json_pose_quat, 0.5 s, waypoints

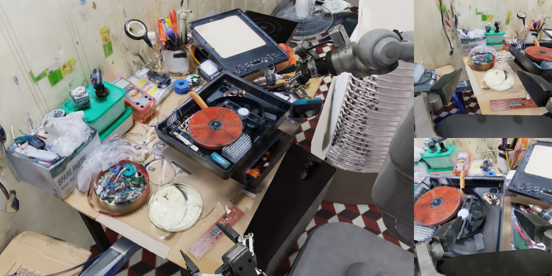R 416 -211 191, 78 14 -61, 16 -99 -1, 88. L 309 329 209, 93 -27 -24, -27 -96 0, 88. Camera 133 566 833, 37 -55 -74, -83 -56 0
{"right": {"position": [0.416, -0.211, 0.191], "rotation": [0.042, -0.893, -0.071, -0.442], "gripper": 0.088}, "left": {"position": [0.309, 0.329, 0.209], "rotation": [0.086, 0.778, -0.108, 0.612], "gripper": 0.088}}

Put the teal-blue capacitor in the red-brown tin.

{"right": {"position": [0.382, -0.238, 0.212], "rotation": [0.047, -0.865, -0.080, -0.493]}, "left": {"position": [0.325, 0.299, 0.210], "rotation": [0.053, 0.808, -0.169, 0.561], "gripper": 0.081}}
